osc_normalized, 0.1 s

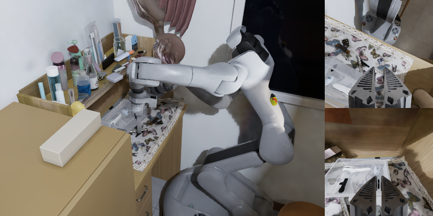R 575 -87 98, 68 -17 -71, -14 -99 9, 16. L 451 131 109, 0 0 -100, -40 91 0, 32. Camera -124 1236 1090, 31 -77 -56, -93 -37 0

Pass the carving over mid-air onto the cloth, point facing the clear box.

[-0.080, 0.011, 0.036, -0.005, -0.057, 0.040, 0.51, 0.000, 0.000, 0.000, 0.000, 0.000, 0.000, 0.44]
